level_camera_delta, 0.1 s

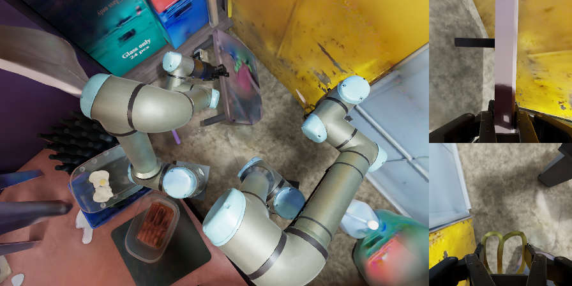R 321 930 214, 0 100 1, -88 0 -47, 60. L -41 1050 443, 65 75 12, 74 -66 9, 27. Camera 1391, -8 99 11, 100 9 0

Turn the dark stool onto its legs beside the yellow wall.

R500500500500500500490 L507510497502483487473
